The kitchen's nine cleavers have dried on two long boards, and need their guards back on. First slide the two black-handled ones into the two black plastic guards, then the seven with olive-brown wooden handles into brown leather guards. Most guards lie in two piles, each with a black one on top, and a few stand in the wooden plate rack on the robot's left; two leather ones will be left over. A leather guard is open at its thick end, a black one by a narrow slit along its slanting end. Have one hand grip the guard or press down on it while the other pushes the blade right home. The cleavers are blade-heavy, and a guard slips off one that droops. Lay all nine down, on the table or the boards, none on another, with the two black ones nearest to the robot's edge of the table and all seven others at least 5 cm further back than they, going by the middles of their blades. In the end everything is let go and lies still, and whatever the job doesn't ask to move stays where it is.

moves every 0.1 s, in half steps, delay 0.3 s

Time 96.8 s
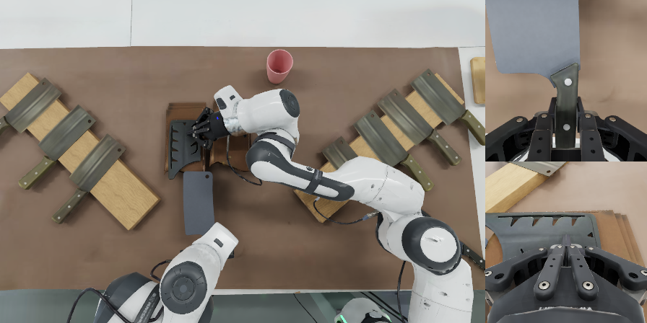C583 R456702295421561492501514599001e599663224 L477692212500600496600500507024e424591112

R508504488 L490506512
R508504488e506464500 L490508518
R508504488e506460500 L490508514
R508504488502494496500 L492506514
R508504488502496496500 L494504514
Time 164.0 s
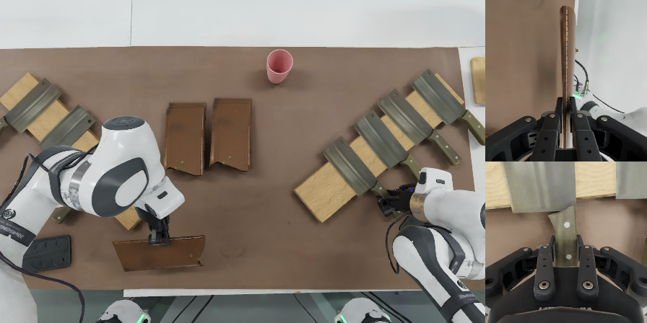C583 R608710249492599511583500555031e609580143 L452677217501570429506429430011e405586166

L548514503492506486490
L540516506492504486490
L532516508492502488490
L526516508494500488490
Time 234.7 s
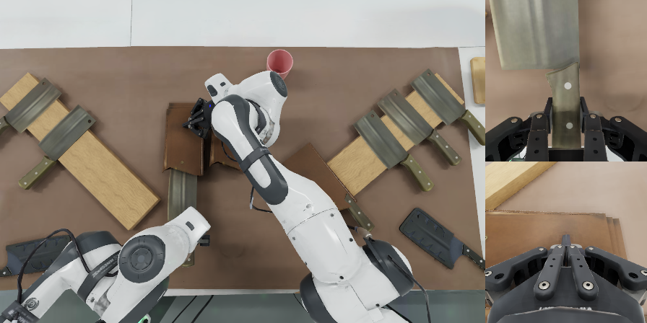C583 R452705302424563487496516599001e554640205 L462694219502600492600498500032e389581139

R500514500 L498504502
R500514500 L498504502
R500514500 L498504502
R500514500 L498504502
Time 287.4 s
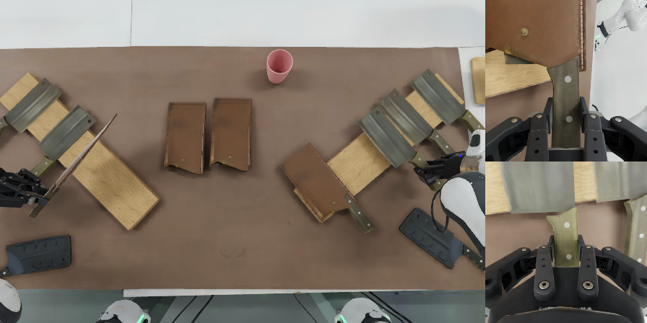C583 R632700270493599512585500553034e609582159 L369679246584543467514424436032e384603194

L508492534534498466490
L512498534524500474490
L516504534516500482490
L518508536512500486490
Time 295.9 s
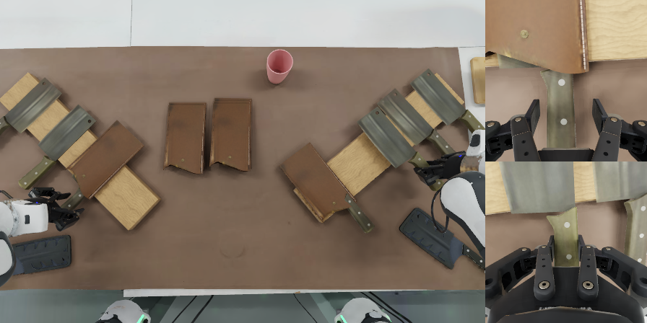C583 R632700270493599512585500553034e609582159 L370707242515598513570499428063e376584132

L504500500
hold
hold
hold
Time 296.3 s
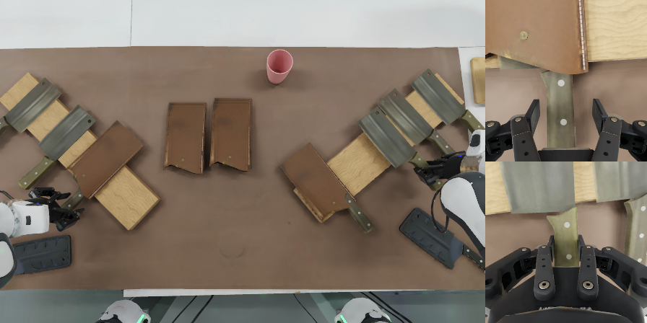C583 R632700270493599512585500553034e609582159 L371707242515598514569500428063e376584131

hold
R486496492500502500490 L496470498
R470492482498504500490 L492442494
R466490480 L492434492
R444484471498508500490 L512432502496496496460
R430478463498512500490 L532438514492492494460
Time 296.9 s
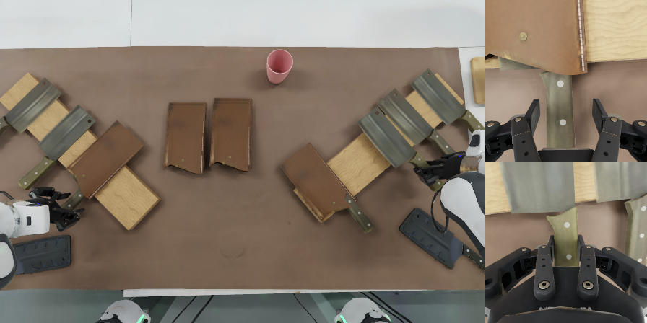C583 R632700269493599511585500553034e609582158 L371705242514598514569501428063e375584129

R417474453496514500490 L550446523488490492460
R436478461498510500490 L540464524490492494460
R437478459498510500490 L554480533488492492469
R439478455496512500490 L568492539486490490479
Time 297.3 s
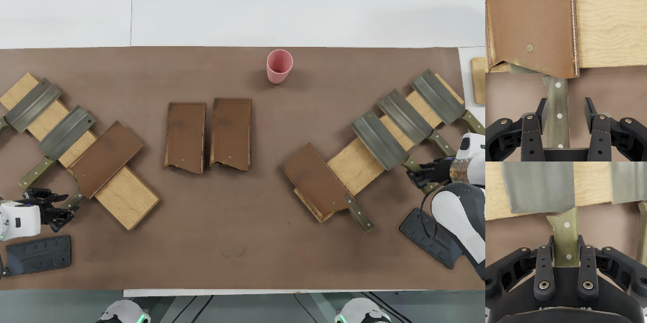C583 R621698265494599511587500550034e612581152 L375695243515598514571499430026e374585124

R429478451494514498490 L581498547482488488493
R441482459496512498490 L567504545484490492500
R439484459496514498490 L567508551482488492500
R439484455496514498490 L571508553482488492500
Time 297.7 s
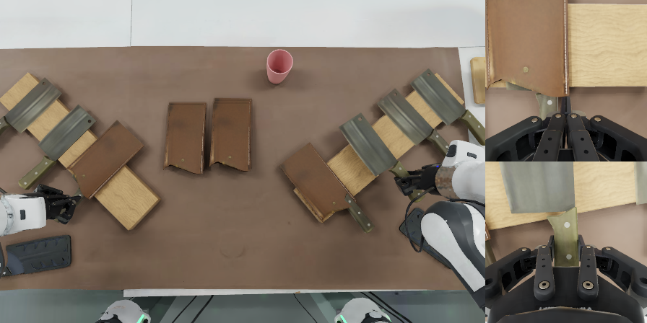C583 R612695260494599510588500547034e615581145 L384692246519597512574494433000e374585127

R431484449494516498490 L579508557480486490500
R445486459496512498490 L565506549484490492500
R443486457496512496490 L567508553484490494500
R441488455496514496490 L573508555482488492500
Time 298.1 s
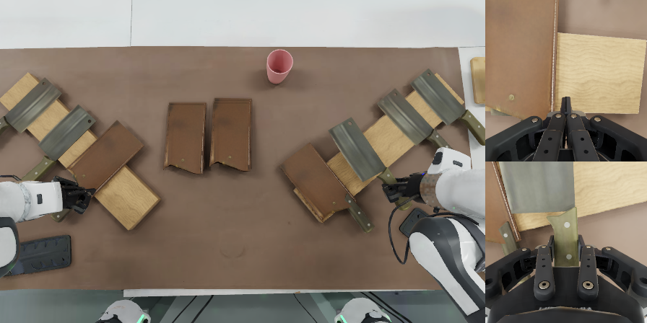C583 R601692255495599509591501542034e616581140 L394692252522597508578487438000e377583135

R431488451494516496490 L583506559482486490500
R445490459496512496490 L569506551484490492500
R443490459496512496490 L571510553484490492500
R437492457494514496490 L577510555484488492500
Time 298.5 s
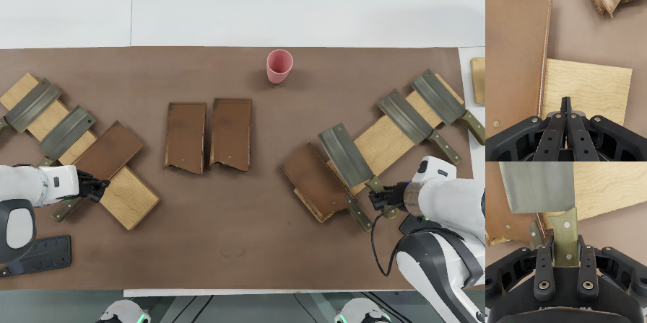C583 R591690249495600508593501538034e616582135 L404692258526596505580481444000e382582143

R425490453494516498490 L587508559484486490500
R438494461494514498490 L573510553486490492500
R429492457494514500490 L577512555486490492500
R423492455494514502490 L581512557484490492500
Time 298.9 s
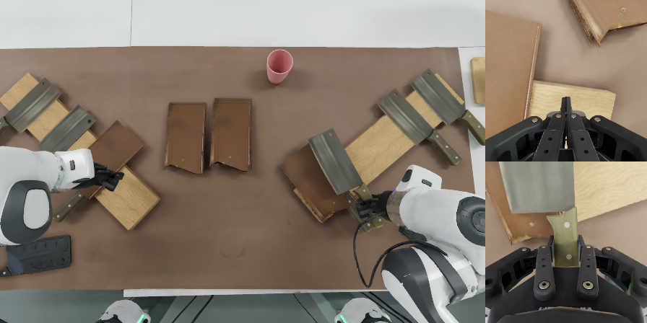C583 R580687243498600507594499533034e616582132 L416691264530596501583475450000e390582152

R413490449492516502490 L591512561484488490500
R427494457494514502490 L577512553486492492500
R425492455494514502490 L581516555486490492500
R423492453492514502490 L587516557486490490500
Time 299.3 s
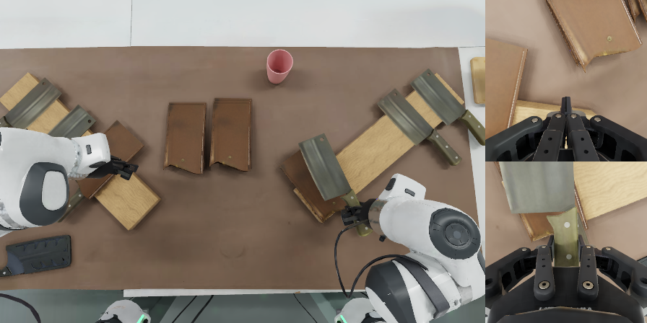C583 R571686239499600506596499529034e615582130 L424691269533595498585470456000e396583159

R415490449492516500490 L595514563486488488500
R429492457492512500490 L581516555488492490500
R425490459492514500490 L583518555488492490500
R422488459492514500490 L589518557486490490500
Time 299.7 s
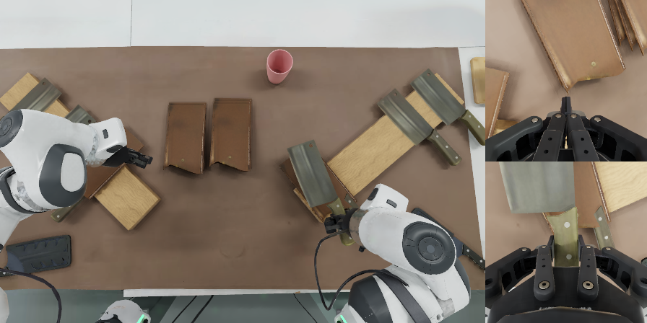C583 R560684232500600504597499523034e614582129 L436690276536593495586464464000e404586166

R411484455492516500490 L597516561486488488500
R424488463492514500490 L583518553488492490500
R422490463492514500490 L585520555488492488500
R418492463490514500490 L589522557486490488500
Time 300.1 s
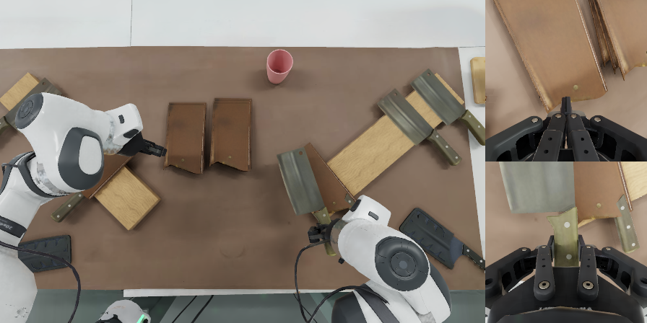C583 R551683227500600503598499519034e614582129 L445690281539592493587460470000e409589172

R410492459490516498490 L597520561484488486500
R422496467490512498490 L581522555486492488500
R416498467490512498490 L583524555488492488500
R410500467488514498490 L587526557488492486500
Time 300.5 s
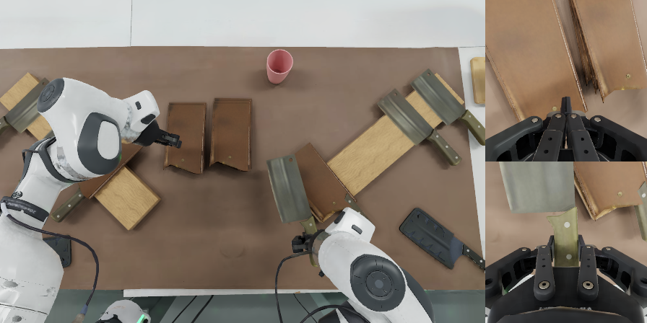C583 R540680220500600503599500514034e612582128 L457689287543590491587456478000e416593178

R400500463486516496490 L597524559486490484500
R414504471488514496490 L581524551488494486500
R410508469488512496490 L579526549488494488500
R406510467486514496490 L579526549488494486500
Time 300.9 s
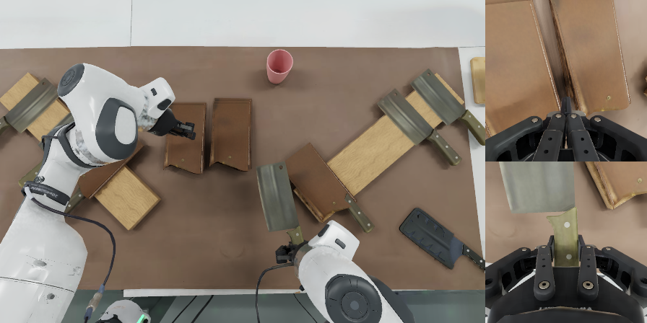C583 R531678215499600502600500509034e611582129 L466689292546588490587452485000e420598184

R398510461486516496490 L585524551486494486500
R416510469486512496490 L571526541488496486500
R412518467488512496490 L569534541490496486500
R410524465486514496490 L571542541490496486500
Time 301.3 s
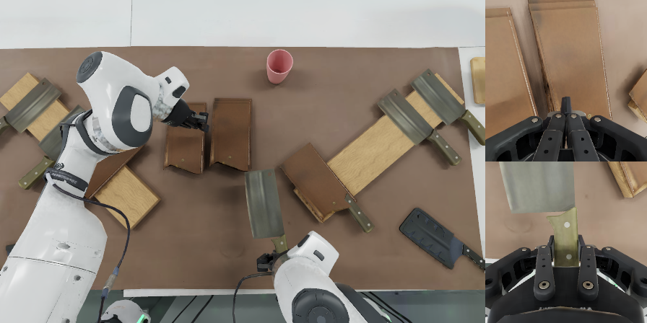C583 R521676210500600501600500504034e607581132 L475689298549586489586450491000e423604189

R410526463486514496490 L568542537490496486500
R404534461486514496490 L564552535490498486500
R404540463486514496490 L558560531490498486500
R420538473488512496490 L546556523492500488500
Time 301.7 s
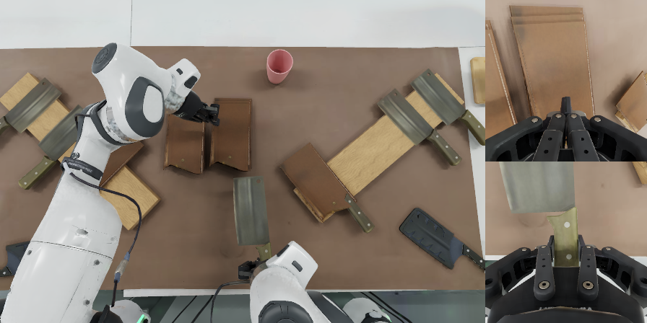C583 R511677205500600499600500500034e602580135 L483690302552585488585447496000e425609194

R426546487488510498490 L536560518492502488500
R432550499490510498490 L530558514494502490500
R442546503490510498490 L528550512494502488500
R452544511490508498490 L526548510496502488500
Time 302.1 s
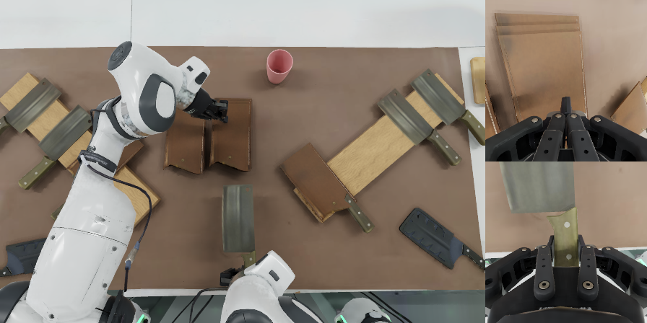C583 R502679200502600497600498496034e597580139 L487695305553584487584446499000e427614197

R462542516492506498490 L524548510496502488500
R468540520494506500490 L522548510496502490500
R474538522494506498490 L522546510498502490500
R478534520494506498490 L524544512498502488500
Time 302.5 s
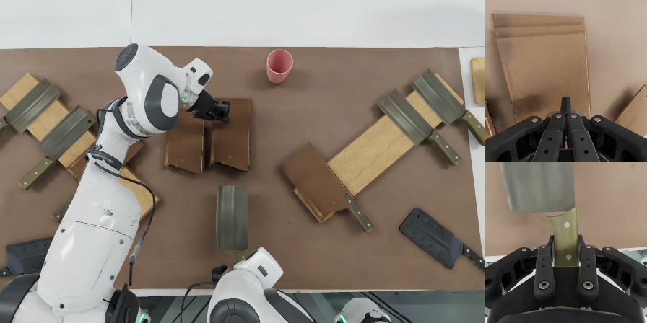C583 R498683202502600495600498494034e593580143 L488699305553584486584446500000e428616199

R480532522494504498490 L524544512498502488500
R480532522494504498490 L524546512500502488500
R480534524494504498490 L522548512500502488500
R480534524494502498490 L522548510500502488500
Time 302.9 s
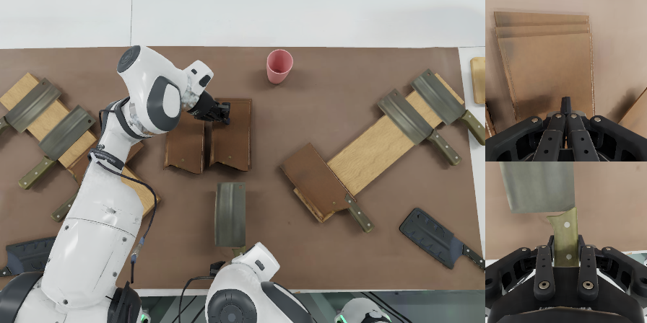C583 R497685203501600495600499493034e592581145 L488701305553584486585447501000e428617200

R480532520 L520544510500504488500
R482530516 L520538508500504488500
R482528512 L520534508500504488500
R482526512 L520530508500504488500
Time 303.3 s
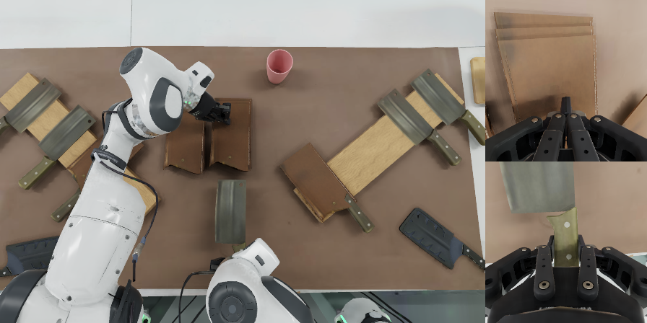C583 R497686205501600494600499492034e591581146 L488703305553584486585447501000e428618200

R484524510 L520530508500504488500
R484524510 L520530508500504488500
R484526510 L520530508500504488500
R484526510 L520530508500504488500
R484526510 L516530508500504490500
R484526510 L512522508500504494500
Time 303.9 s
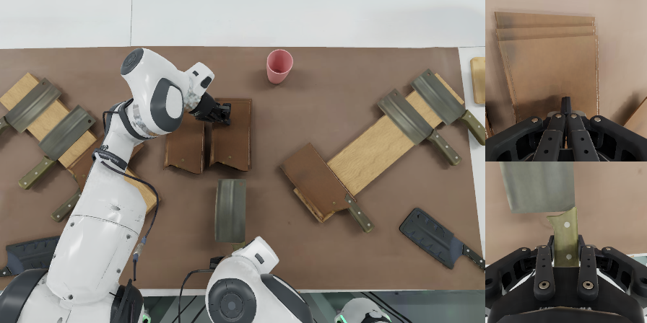C583 R496686205501600494600499492034e590581147 L489704305554583486584445501000e428619201

R484526510 L508520504
R484524510 L506518500
R488520508 L506518498
R492512504 L504516496
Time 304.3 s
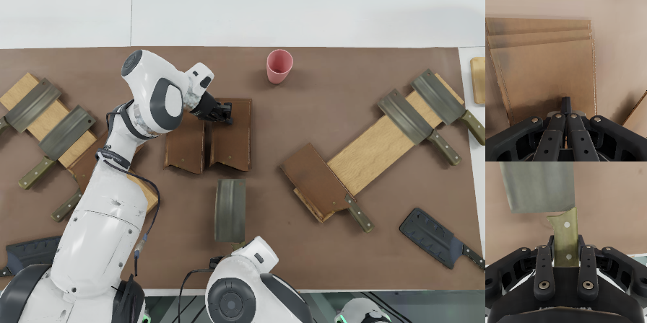C583 R496687206501600494600499492034e589581148 L490705307557581486582443500000e428620202

R496506500 L504516496
L504516494
L504516494
L504516494
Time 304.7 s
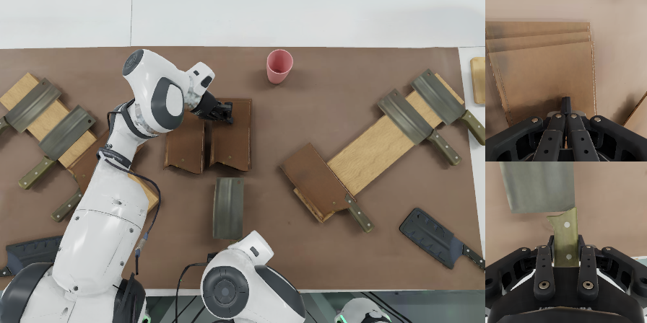C583 R494690207501600492600498492034e587582150 L490705307557581486582443500000e428621202

L504516494
L504516494
L504516494
L504514494
L502514494
L502514494
L502514494
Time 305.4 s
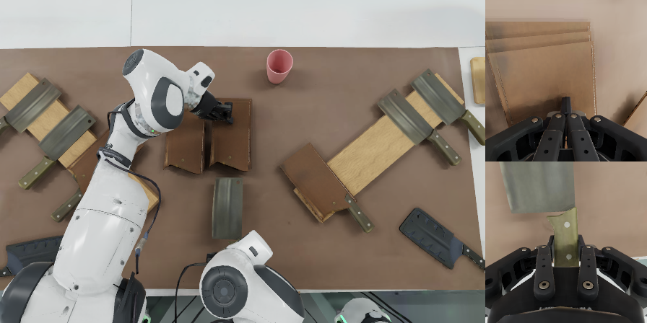C583 R494689207501600492600498492034e587582150 L490706307557581486582442500000e428621202

L502514496
L502514496
L502514496
L502514494
L502514494
R504502504504500498490 L502514498
R504506508506500500490 L500514500
R502508512508500500490 L500514500
R500508514508502502490 L500514500
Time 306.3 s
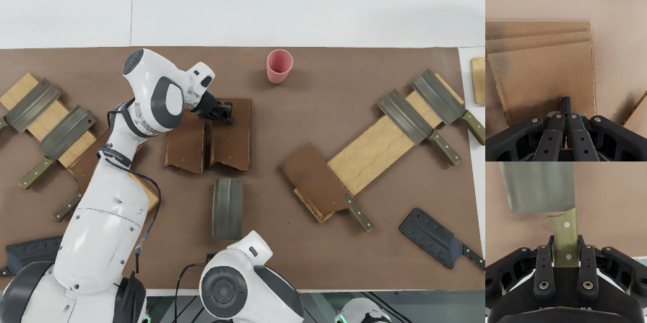C583 R494690207502600493600498493034e587582150 L490706307557581485582442500000e428622202

R498508520506502502490 L500514500
R496508526504504502490 L500514500
R496508532 L500514500
R492510536 L500514500
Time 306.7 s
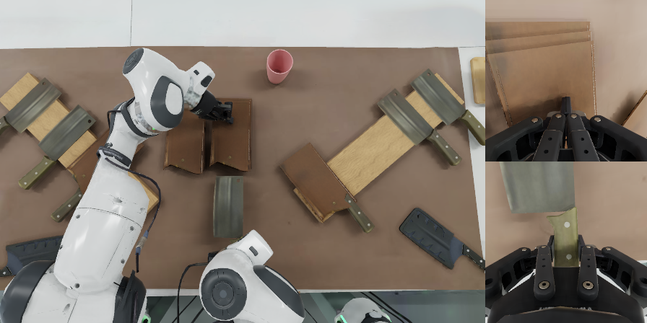C583 R496691209503600495600497494034e587582151 L490706307557581485582442499000e428622203

R490510538 L500514500
R488508540 L500514500
R487506542 L500514500
R487506544 L500514500
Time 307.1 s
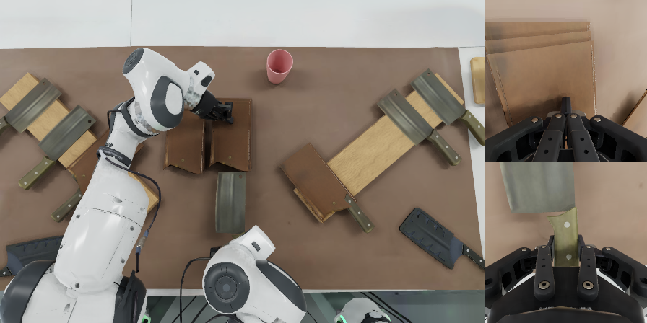C583 R497692212503600496600496493034e586582152 L490706307557581485582442499000e428622203

R487506544 L500514500
R487506542 L500514500
R486506538 L500514500
R486506534 L500514500
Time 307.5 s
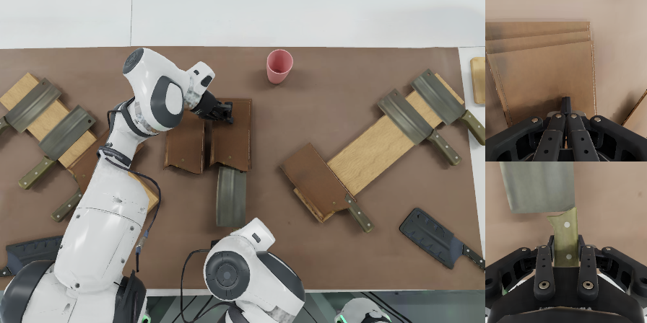C583 R497693217503600496600496492034e585582154 L490706307557581485582442499000e428622203

R486506534 L500514498
R488506538 L500514498
R489508544 L500514498
R489510542 L500512498
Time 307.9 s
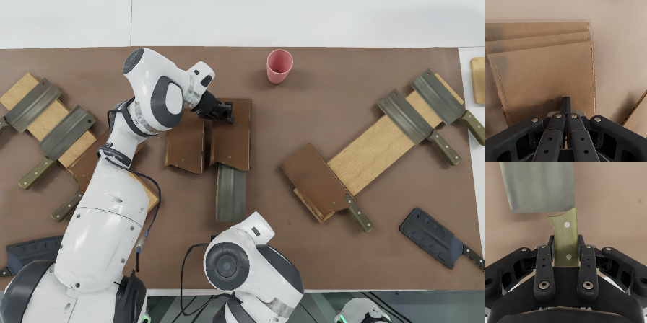C583 R496693218503600496600497492034e584583156 L490706307557581485582442499000e428622203

R488508532 L500514498
R486506520 L500514498
R488504514 L498514498
R490504512 L498512498
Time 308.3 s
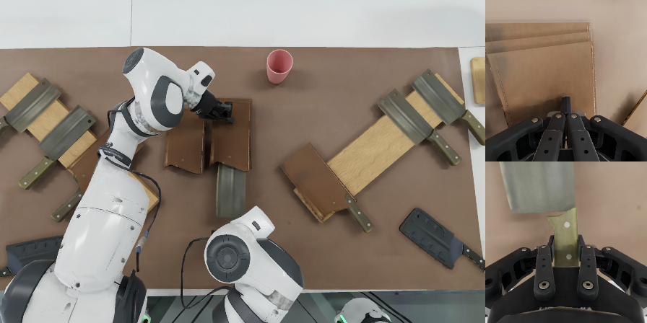C583 R496694222503600496600497492034e583583157 L490706307557581485582442499000e428622203

R490504512 L498512498
R490504512 L498512498
R492504512 L498512498
R492504508 L498514498
R494502502 L498514498
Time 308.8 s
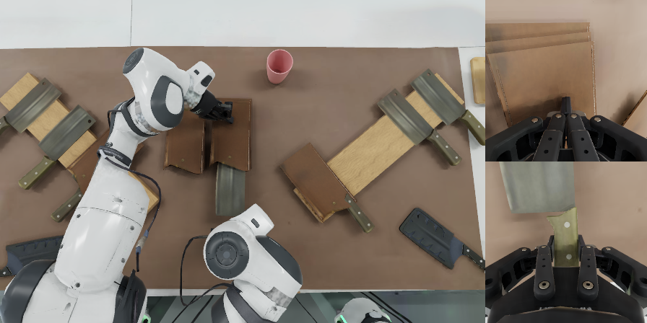C583 R496694223503600496600497492034e582584158 L490706307557581485582442499000e428622203

L498512498
L498512498
L498512498
L498514498
